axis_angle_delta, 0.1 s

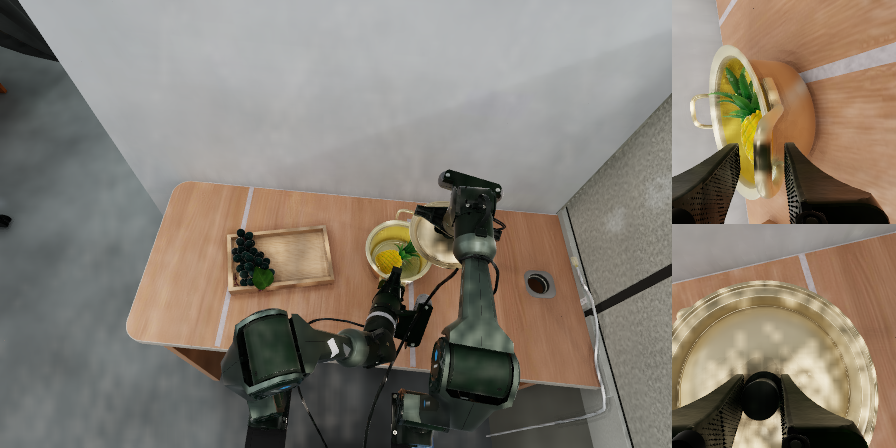R 353 -196 198, 35 -10 -93, -25 -97 0, 22. L 254 -92 87, 80 -22 -57, -56 11 -82, 29. Camera -90 25 931, 50 3 -86, 10 -99 3

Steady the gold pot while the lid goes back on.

right position: -0.4 1.1 0.1; rotation: 0.27 0.08 0.96 0.5; gripper: 0.5
left position: 0.1 -0.1 0.0; rotation: -0.59 -0.41 0.69 0.4; gripper: 2.5
